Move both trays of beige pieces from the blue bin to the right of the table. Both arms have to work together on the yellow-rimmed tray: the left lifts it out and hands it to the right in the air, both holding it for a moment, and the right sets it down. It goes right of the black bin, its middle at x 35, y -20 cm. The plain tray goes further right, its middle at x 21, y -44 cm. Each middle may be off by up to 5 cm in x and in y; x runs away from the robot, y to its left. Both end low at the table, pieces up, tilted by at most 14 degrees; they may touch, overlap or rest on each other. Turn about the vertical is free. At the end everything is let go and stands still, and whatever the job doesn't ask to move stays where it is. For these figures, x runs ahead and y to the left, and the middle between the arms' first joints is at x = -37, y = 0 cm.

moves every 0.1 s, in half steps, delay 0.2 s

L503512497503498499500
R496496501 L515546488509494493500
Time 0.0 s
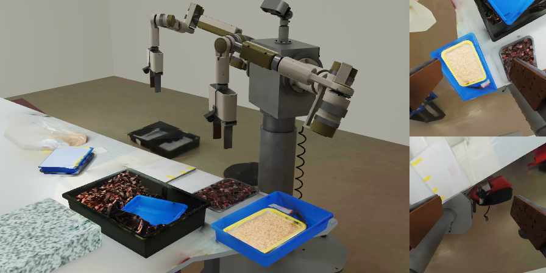C520 R444636775498600500467499594084 L515635602501600500466500594084

R496496501 L529588479515490488500
R497496501 L549624471521484484500
L574648465522480480500
L597660463521476478500
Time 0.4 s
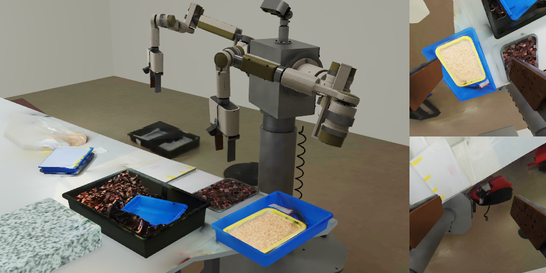C520 R444636775498600500467499594084 L520652598507599511459493591084

L617658464519474477500
L634646466515474476500
L638626472511476476500
L630600477508480479500
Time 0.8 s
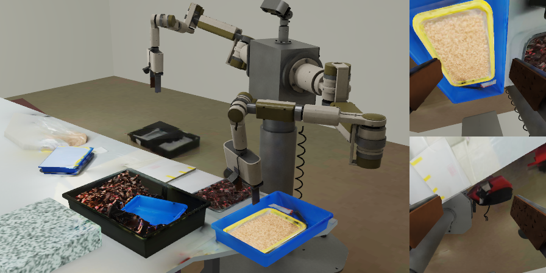C520 R444636775498600500467499594084 L542685590518595526442489581084

L608570484504484482500
L567540491502490488500
L529516498502498494500
L508502501
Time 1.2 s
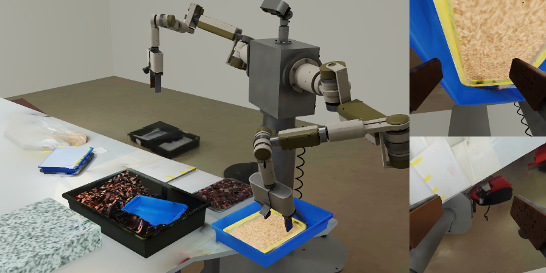C520 R444636775498600500467499594084 L562700586524592532432493573084

L504500499
L504502499
L504502501
L504500501
L504500501
L504500501
L504500501
L504502499
L504502499
L504500501
L504500501
L504500501
L504500501
L504502499
L504502499
L504500501
L504500501
L504500501
L504502501
L504502499
L504500499
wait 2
L504502501
L506508500501498498460
L505516498501498498460
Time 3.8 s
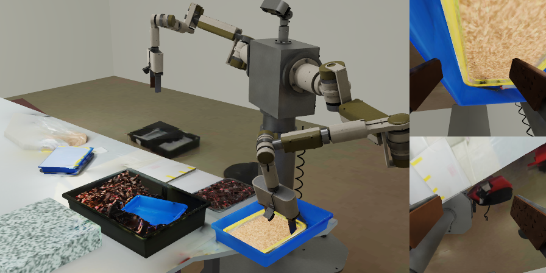C520 R444636775498600500467499594084 L564701586525591532432493573084

L506518496501500498468
L509518493500500500486
L511518493
L511518493
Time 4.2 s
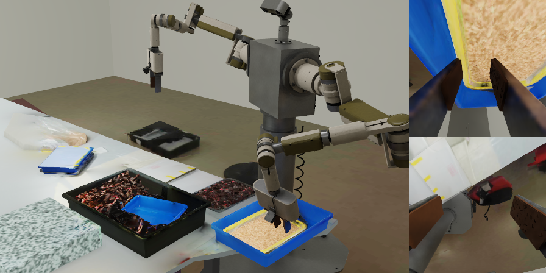C520 R444636775498600500467499594084 L565704586525591532432493573030

L512516490
L513514488
L509512493
L504510499
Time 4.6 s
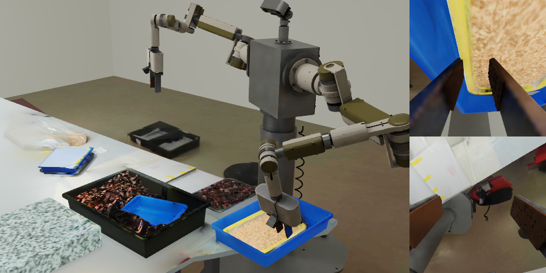C520 R444636775498600500467499594084 L566708584525591532432493573030

L502506501
L502504501
L504502501501500498470
L504502501501500498470
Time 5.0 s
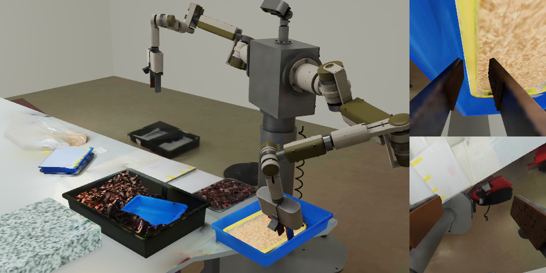C520 R444636775498600500467499594084 L567709583525591532432493573030

L502502501501500498489
L503500499503500499489
L503500499502500501489
L502496501
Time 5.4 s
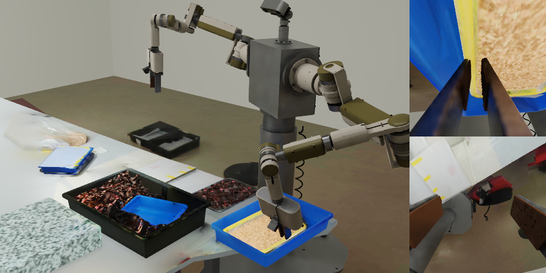C520 R444636775498600500467499594084 L567709583526591533432493573012

L502492501
L502482501
L502472501
L502448501
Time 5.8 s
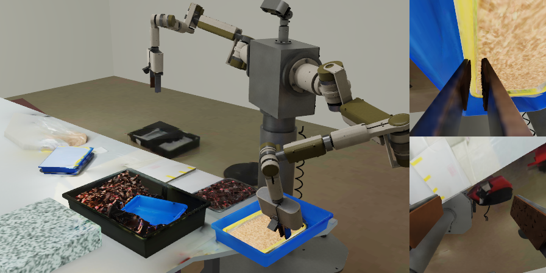C520 R444636775498600500467499594084 L567708583525591533432492573012

L500428500
L482412502
L466402505
L445410505
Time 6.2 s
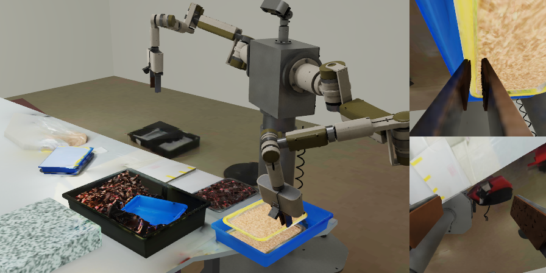C520 R444636775498600500467499594084 L566693583525591533431493572012

L430420506
L456456505
L489490502
hold
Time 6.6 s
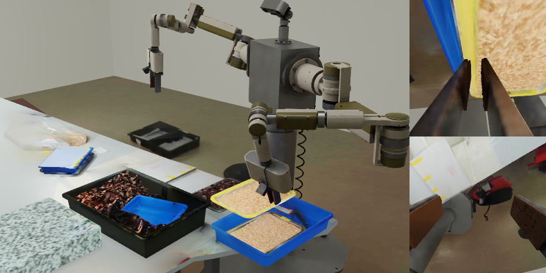C520 R444636775498600500467499594084 L556678584525591533432492573012

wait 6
L492502504498498499490
L476502513498496499490
L454502526497494501490
L432504539496490501490
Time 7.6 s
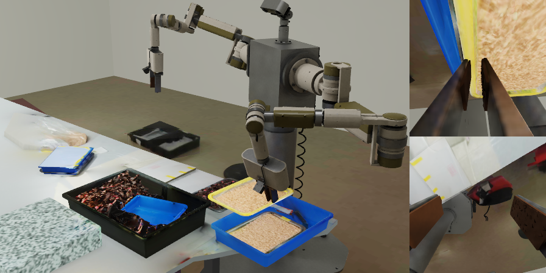C520 R444636775498600500467499594084 L554677585525591533431493572012

L416504555495488502490
L406504572495486502490
L400502587497484503490
L396500603499484504490
